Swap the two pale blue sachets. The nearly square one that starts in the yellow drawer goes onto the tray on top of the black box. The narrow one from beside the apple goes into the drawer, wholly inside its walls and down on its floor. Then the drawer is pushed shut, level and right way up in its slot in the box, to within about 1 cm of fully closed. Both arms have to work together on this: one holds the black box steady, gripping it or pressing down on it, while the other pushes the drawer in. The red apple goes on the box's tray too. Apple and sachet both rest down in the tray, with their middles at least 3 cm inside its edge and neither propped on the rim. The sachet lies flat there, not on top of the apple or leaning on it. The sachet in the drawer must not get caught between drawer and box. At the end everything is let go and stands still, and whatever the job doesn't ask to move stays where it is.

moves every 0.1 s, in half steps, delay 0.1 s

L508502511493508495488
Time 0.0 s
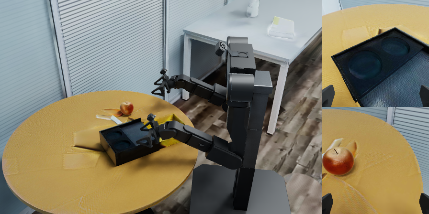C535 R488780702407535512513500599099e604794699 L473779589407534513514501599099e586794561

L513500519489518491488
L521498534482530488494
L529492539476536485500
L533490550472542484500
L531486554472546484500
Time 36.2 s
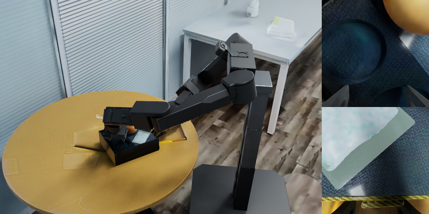C535 R487808620449581471450500587046e542770703 L446791595503596527599501487064e502715551

R487480490 L510518499
R487480490 L510518499
R489482489 L510518499
R495488493 L510518499
R498496498 L510518499
L510518499
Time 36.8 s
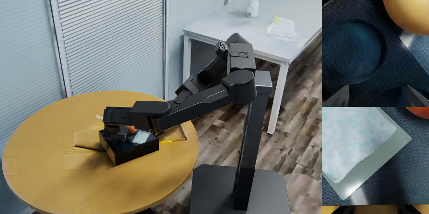C535 R486805619448580471450500587046e541770703 L446791595503596527599501487064e502715551

L510518499
L510518499
L510518499
R515494506 L510518499
R528492514 L510518499
R556474529 L510498497
R573462551 L510478497
R573460549 L507444491
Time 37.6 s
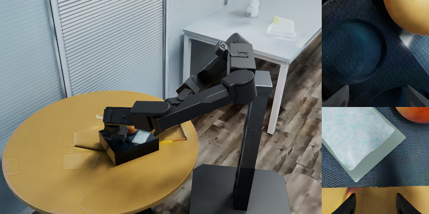C535 R490799621447579470451500587046e542770705 L446791595503597526599500488064e502714551

R569462531 L499408490
R550472516 L485398480501502508500
R534484516 L477398481501500510500
R520502518 L491430489e504448487
R514510514 L495452491e503460494
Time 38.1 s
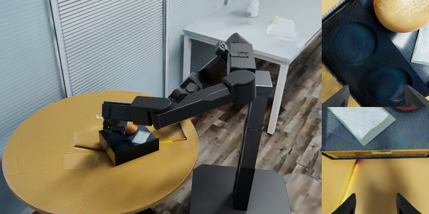C535 R500790626447579468450502587046e544769712 L447777593505597525599498487064e502707547

R510514513 L495466493
R510514513 L491470495
R510514513 L493476495
R507510509 L493476495
R505506505 L494476497
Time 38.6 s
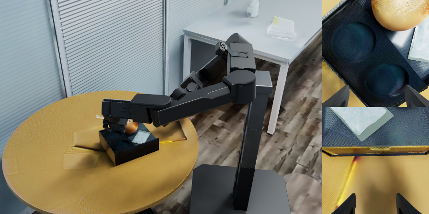C535 R501790628448579469450500587046e544768713 L448775593506597524599498487064e502704547

R502504502 L493476495
L494478497
L496486501
L498494502
hold
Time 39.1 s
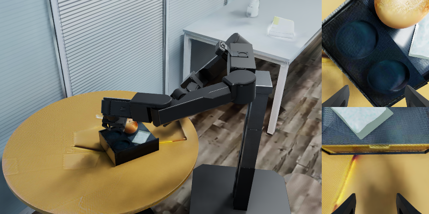C535 R501791628448580470450500587046e544768713 L447773592504597525599499487064e503702546

hold
hold
hold
hold
hold
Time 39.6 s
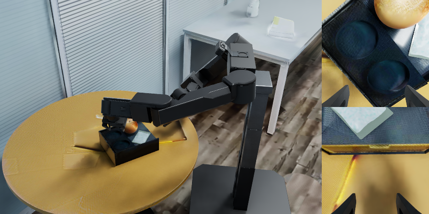C535 R501791628448580470450500587046e544768713 L447773592504597525599499487064e503702546

hold
hold
hold
hold
hold
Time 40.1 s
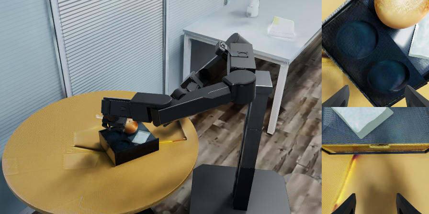C535 R501791628448580470450500587046e544768713 L447772592504597525599499487064e503702546

hold
hold
hold
hold
hold
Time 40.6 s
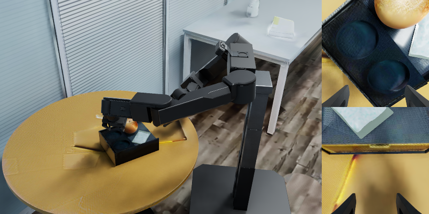C535 R501791628448580470450500587046e544768713 L447772592504597525599499487064e503702546

done
